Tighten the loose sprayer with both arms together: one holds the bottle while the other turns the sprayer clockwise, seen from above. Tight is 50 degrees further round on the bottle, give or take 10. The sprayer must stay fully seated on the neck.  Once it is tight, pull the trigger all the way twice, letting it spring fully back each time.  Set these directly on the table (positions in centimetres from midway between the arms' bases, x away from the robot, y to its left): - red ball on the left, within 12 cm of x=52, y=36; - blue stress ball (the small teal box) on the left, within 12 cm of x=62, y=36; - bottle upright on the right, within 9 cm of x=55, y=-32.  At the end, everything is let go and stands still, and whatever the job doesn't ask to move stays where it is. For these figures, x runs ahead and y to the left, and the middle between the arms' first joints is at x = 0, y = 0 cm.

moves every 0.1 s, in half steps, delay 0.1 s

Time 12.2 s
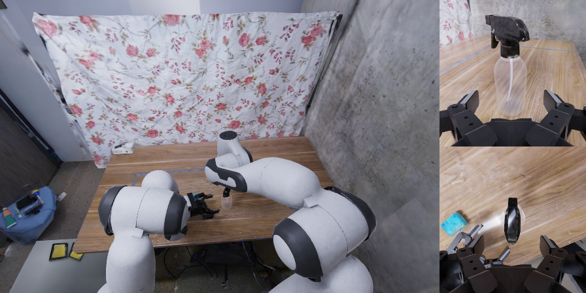C545 R506718393500600499592500462075e551608293 L494749387587529540542500409085e450622312

R498528500 L541518523
R498526500 L539514520
R500526500 L537516520
R500526502 L535516518
R500516502 L517512511
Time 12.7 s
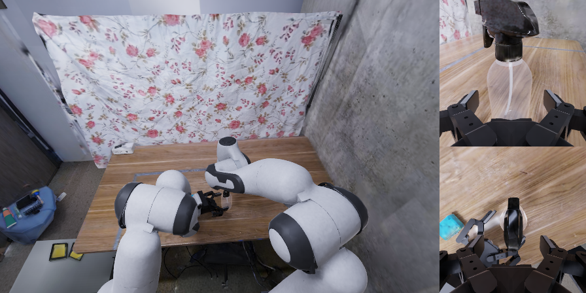C545 R505725392499600499592500461075e550609296 L505753392587529540542500409085e456627315

R500514502 L515510511
R500514500 L517508511
R500516500 L519508511
R500514502 L518510507
R500510502 L510508507
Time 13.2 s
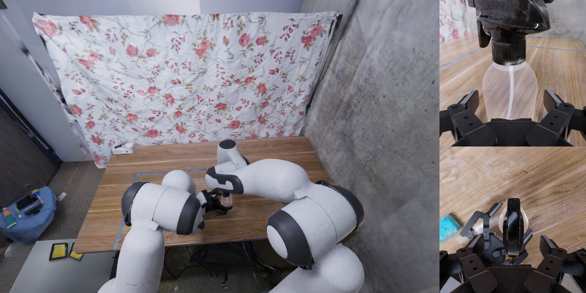C545 R505729392499600499592500461075e549609298 L509755394587529540542500409085e458629317

R500510502 L511508509
R502510500 L512508507
R502512500 L508506504498500500460
R500514502 L502504502498500500460
R500514502 L500504502500500500460
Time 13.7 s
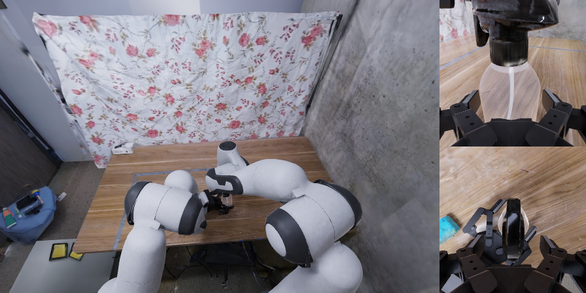C545 R505731392499600499592500461075e549610299 L512756395587529540542500409077e459630318

R500508502 L500504500500500500460
L500504500500500500460
L500504500500500500460
L500502500500500500460
L500502502500500500460
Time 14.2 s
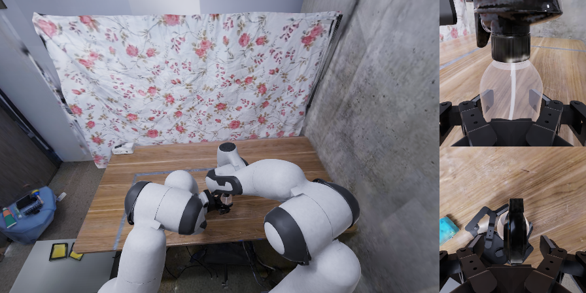C545 R505733392500600499592500461075e548610300 L512756395587530540542500409051e459630318

L500502502500500500460
hold
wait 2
R504500500500500500460
R508500502500502500460
R508500502500502500460
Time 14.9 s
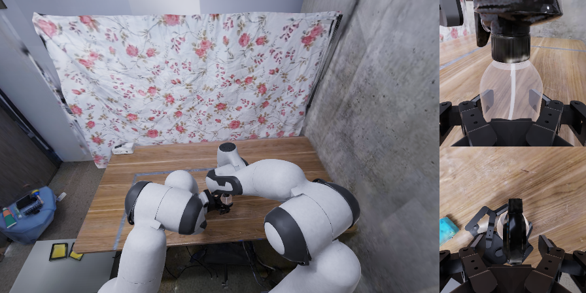C545 R505733393500600499592500461066e548610300 L512756395587529540542500409051e459631318

R504500502500500500460
R500500500500498500460
R500500500500498500460
R500500500500500500465
R500500500500500500470
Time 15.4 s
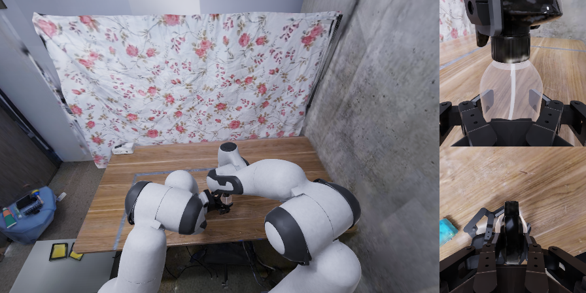C545 R506733393500600499592500460030e549610300 L512756395587529540542500409051e459631318

R500500500500518500470
R500500500500536500470
R500500500500550500490
R500500500500560500490
R498500500500562500490
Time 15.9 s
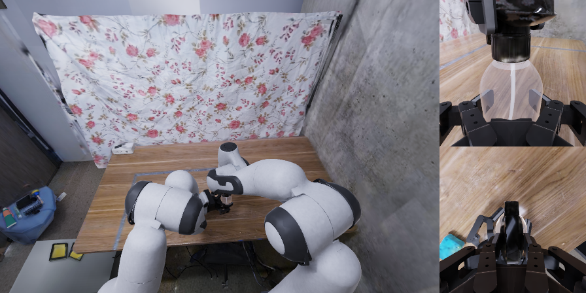C545 R506733393500600500575500434030e549610300 L512756395587529540542500409051e459631318

R498500500500562500490
R500500500500556500490
R500500500500550500490
R500500500500538500490
R500500500500530500490
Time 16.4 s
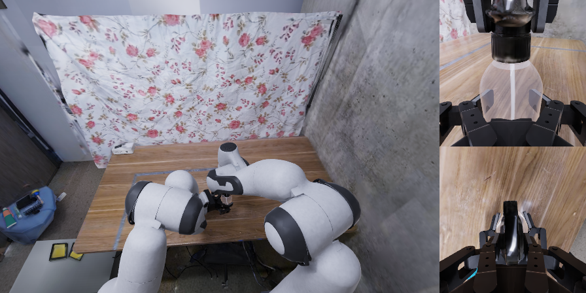C545 R506733393500600500533500406030e549610300 L512756395587529540541500409051e459631318

R500500500500516500490
hold
hold
hold
L498500498500500500534
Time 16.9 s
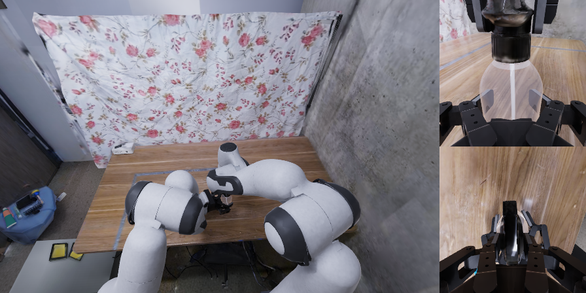C545 R506733393500600500524500403030e549610300 L512756395587529540541500409051e459631318

L498500498500500500534
L498500498500500500534
L502494500500500498527
R500500500500532500490 L490480495502500494518
R500500500500562500490 L475474486505500490510
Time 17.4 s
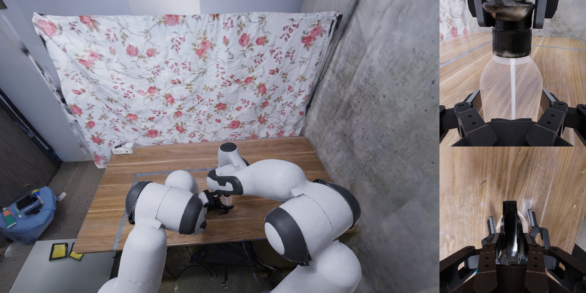C545 R506733392500600500518500402030e548610300 L511757395587529540542500409079e459631318

R498500500500570500490 L469462480507500488500
R498500500500570500490 L473462480507502488500
R498500500500572500490 L487458483507502488500
R498500500500572500490 L493460486507502488500
R498500500500570500490 L495462486505500490500
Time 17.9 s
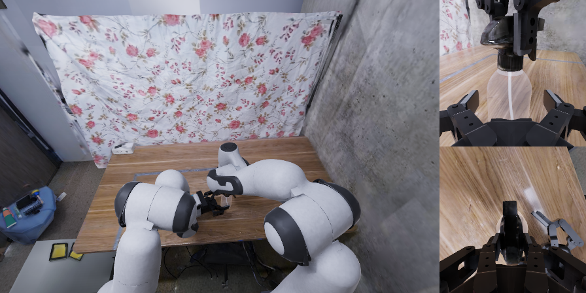C545 R506733392500600500453500412030e548610300 L505748392589519541542500409085e454627317

R498500500500570500490 L499462488504500492500
R498500500500570500490 L501462488504500492500
R498500500500570500490 L503464490504502492500
R498500500500540500490 L508472494504502492500
R498500500500508500490 L514476499502500494500
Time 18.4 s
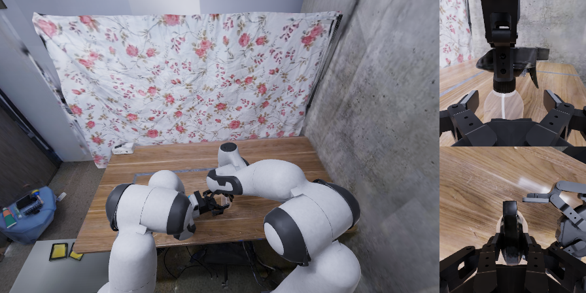C545 R506733392500600500410500457030e548610299 L505740389590511542542500409085e451624314

L512486499
L512490503
L512494505
L516494505
L516496505
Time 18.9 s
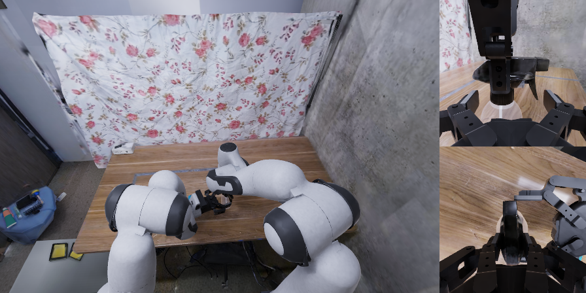C545 R505733392500600500409500458030e548610299 L508738390590509542542499409085e452624313

L516496507
L514496507
L510498505
L504498502
hold
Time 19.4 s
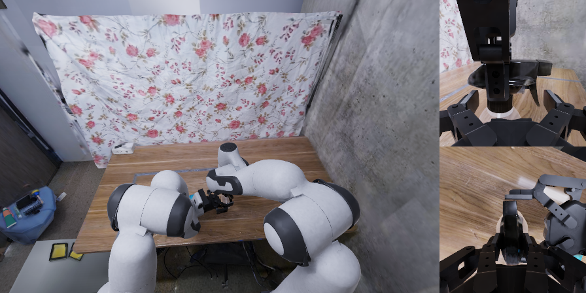C545 R505733392500600500409500458030e548610299 L510738391590510542542499409085e453624313

L502496500
hold
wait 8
L498500502502500500460
L498500504502500500460
L498500504500500500460
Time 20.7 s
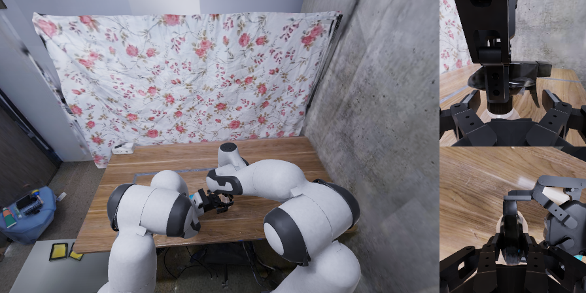C545 R505733393500600500409500458030e548610299 L510737391590509542542500409077e452624313

L500502504500502500460
L500502504500502500460
L500502502500502500460
L502502500498500500460
L502502500498500500460
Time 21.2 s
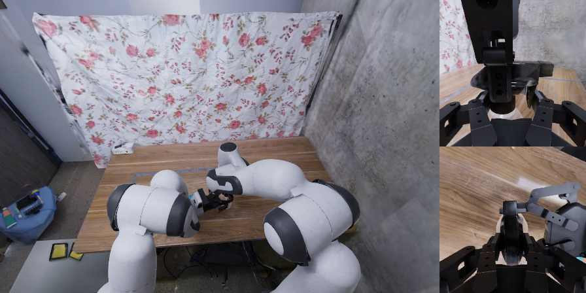C545 R505733392500600500409500458030e548610300 L510737392590509542542500409050e452624313

L500500502500500500460
R504498502
L500500500500500500536
L500502498498500500536
L500502496498500500536
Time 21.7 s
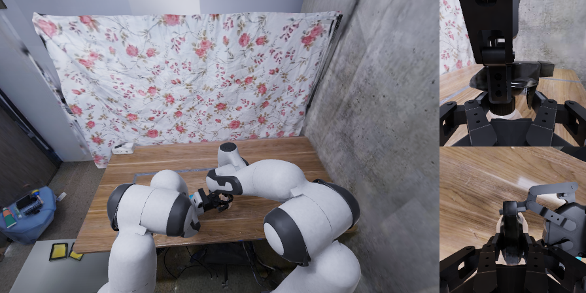C545 R505732393500600500409500458030e548610299 L510737392590509542542500409053e452624313

L502500496500500500528
L502500498500500500520
L500500500500500500512
hold
hold
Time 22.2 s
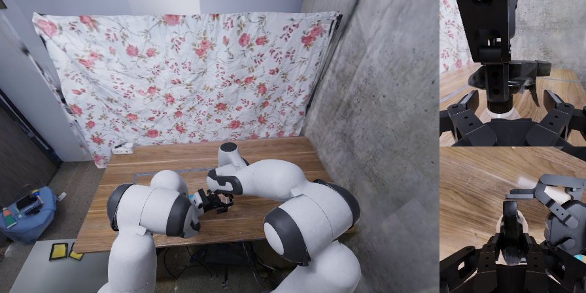C545 R506733393500600500409500458030e548610299 L511737391590509542542500409085e452624313

L500500502500500500460
L500500504500500500460
L498500504500500500460
L498502506500500500460
L498502504500500500460
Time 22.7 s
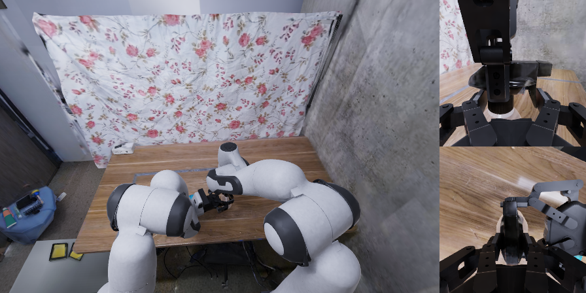C545 R506732393500600500409500458030e548610299 L510737391590509542542500409059e452624313

L500502504500500500460
L502502502500502500460
L500502502500500500460
L498502500500500500460
L498502500500500500460
